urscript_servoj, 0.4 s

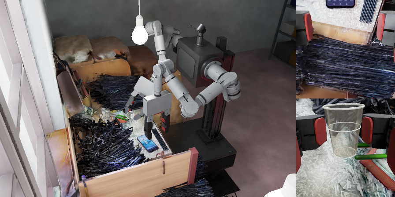R joints 21 113 125 94 45 -40 -71, 517 32 118, 64 23 -74, 59 -76 27, 54. L joints -157 -80 139 -94 -64 126 12, 435 318 167, 0 3 -100, -99 -14 0, 106. Camera 922 1469 1288, -29 -77 -56, -94 35 0
servoj([0.3607, 1.9641, 2.1899, 1.6362, 0.7882, -0.6948, -1.2417]) # right
rq_move(125) # right
servoj([-2.7394, -1.3901, 2.4289, -1.6366, -1.1147, 2.2061, 0.2160]) # left
rq_move(0) # left

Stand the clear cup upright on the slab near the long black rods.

servoj([0.1374, 1.8985, 2.1086, 1.7861, 0.2790, -1.0497, -0.8685]) # right
rq_move(127) # right
